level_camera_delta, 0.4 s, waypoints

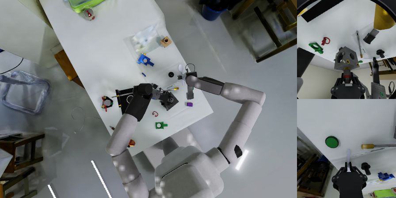R 224 1303 233, -5 96 27, -99 -1 -16, 8. L 128 1186 59, 65 74 -16, 16 7 98, 30. Camera 1318, -1 100 5, 100 1 0

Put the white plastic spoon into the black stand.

R501502498499500500492 L500500500500500500516
